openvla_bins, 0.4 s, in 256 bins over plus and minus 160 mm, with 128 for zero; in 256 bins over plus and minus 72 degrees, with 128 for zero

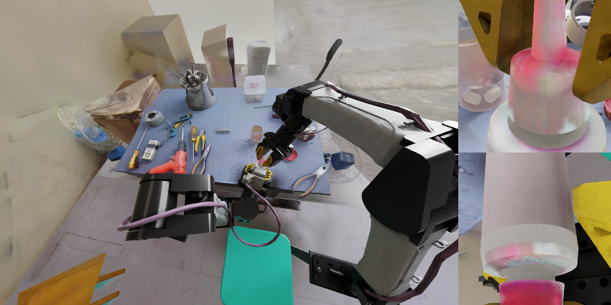R 117 28 470, -47 70 55, 52 71 -47, 24. L 115 61 510, 41 -79 46, 91 30 -30, 48. Camera 568, -12 -48 -87

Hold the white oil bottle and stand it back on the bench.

129 128 128 128 128 128 31 130 126 129 128 128 128 122
